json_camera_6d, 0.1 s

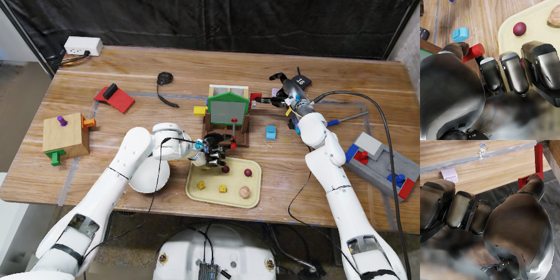R 194 -165 1009, -72 -15 68, -55 71 -43, 92, tips -9 -106 246, -10 -216 247, 13 -139 144, 30 -147 140, 45 -146 122. L 78 9 949, 95 -16 28, -11 65 75, 13, tips -35 148 234, -38 171 236, -17 145 149, 0 151 138, 18 158 128. Camera 900, 0 -52 -86
{"right": {"position": [0.194, -0.165, 1.009], "rotation": [0.418, 0.682, 0.600, -0.555, 0.714, -0.427], "gripper": 0.092, "thumb": [-0.009, -0.106, 0.246], "index": [-0.010, -0.216, 0.247], "middle": [0.013, -0.139, 0.144], "ring": [0.030, -0.147, 0.140], "little": [0.045, -0.146, 0.122]}, "left": {"position": [0.078, 0.009, 0.949], "rotation": [0.298, 0.747, -0.595, -0.113, 0.646, 0.755], "gripper": 0.013, "thumb": [-0.035, 0.148, 0.234], "index": [-0.038, 0.171, 0.236], "middle": [-0.017, 0.145, 0.149], "ring": [0.000, 0.151, 0.138], "little": [0.018, 0.158, 0.128]}}

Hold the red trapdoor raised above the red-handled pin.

{"right": {"position": [0.195, -0.170, 1.015], "rotation": [0.418, 0.682, 0.600, -0.555, 0.715, -0.426], "gripper": 0.094, "thumb": [-0.009, -0.107, 0.246], "index": [-0.010, -0.216, 0.247], "middle": [0.013, -0.139, 0.144], "ring": [0.030, -0.147, 0.139], "little": [0.045, -0.146, 0.122]}, "left": {"position": [0.078, 0.009, 0.949], "rotation": [0.297, 0.746, -0.596, -0.110, 0.646, 0.755], "gripper": 0.000, "thumb": [-0.035, 0.148, 0.234], "index": [-0.038, 0.171, 0.236], "middle": [-0.017, 0.145, 0.149], "ring": [0.000, 0.151, 0.138], "little": [0.018, 0.158, 0.128]}}
